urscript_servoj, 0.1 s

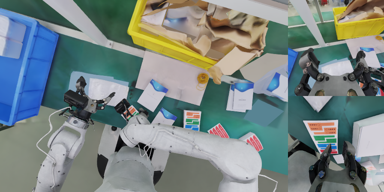R joints -14 -85 -22 -96 -12 40 68, 230 46 24, 1 0 -100, 86 -51 1, 36. L joints 128 -78 -93 -136 79 -3 -16, 349 237 207, 94 -16 -29, -17 -98 -1, 120. Camera 408 65 782, -10 -1 -100, 28 -96 -1
servoj([-0.2360, -1.4843, -0.3778, -1.6701, -0.2007, 0.6897, 1.1897]) # right
rq_move(179) # right
servoj([2.2358, -1.3571, -1.6180, -2.3822, 1.3804, -0.0590, -0.2757]) # left
rq_move(0) # left

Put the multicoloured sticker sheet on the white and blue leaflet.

servoj([-0.2464, -1.4874, -0.3837, -1.6584, -0.2045, 0.6838, 1.1810]) # right
rq_move(178) # right
